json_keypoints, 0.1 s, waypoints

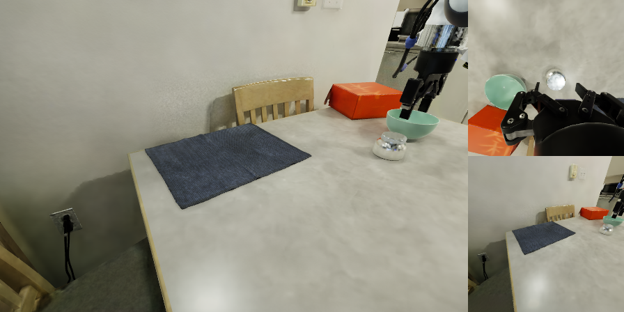R 543 -85 134, -1 -1 -100, -2 100 -1, 88. Camera 259 627 360, 76 -40 -51, -48 -88 -1
{"arm": {"points": [544.2, -83.6, 254.3, 544.4, -138.6, 134.9, 542.2, -31.0, 133.7]}}

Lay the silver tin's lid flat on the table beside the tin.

{"arm": {"points": [563.7, -73.6, 232.3, 563.6, -128.6, 112.9, 563.4, -21.0, 111.8]}}
